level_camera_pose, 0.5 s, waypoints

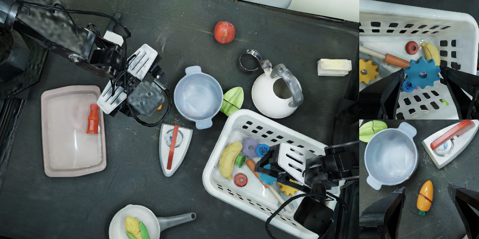R -51 644 152, 47 86 -21, -64 18 -74, 60. L 194 640 -11, -49 85 -16, -83 -41 37, 51. Camera 753, 1 99 16, 100 -1 0
R487661288547586479436518426060 L548660247451585484417459537051

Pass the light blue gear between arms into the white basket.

R486666292528595488426513434060 L554666243473596488406477525048
